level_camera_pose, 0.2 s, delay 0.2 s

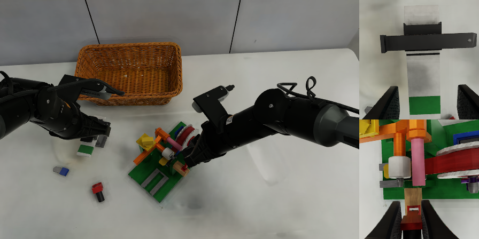R 23 557 259, -60 80 7, 60 39 69, 15. L -218 569 313, 5 96 26, 98 0 -20, 45. Camera 684, 0 85 52, 100 0 0
R506639315440580507560539569015 L445642328505596526598500480045

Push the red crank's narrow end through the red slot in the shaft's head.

R506641314440580507560539570000 L445642328505596526598500480046
